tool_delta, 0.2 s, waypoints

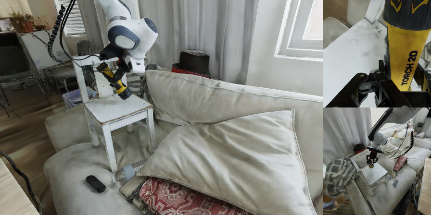R -255 259 796, -64 70 33, 24 -23 94, 46. Camera 668, -4 47 88, 100 8 0

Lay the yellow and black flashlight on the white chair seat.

R500502507509473471459
